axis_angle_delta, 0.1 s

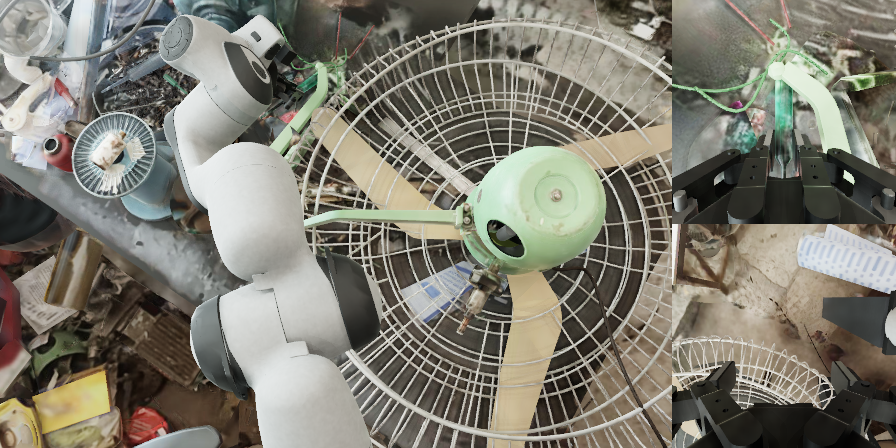R 336 -304 318, 1 -1 -100, -100 -1 -1, 85. L 761 511 32, 17 -30 -94, -75 -66 8, 16. Camera 260 234 1140, 21 16 -96, 5 -99 -15

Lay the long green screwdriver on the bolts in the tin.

left position: -1.2 1.4 0.1; gripper: 0.0
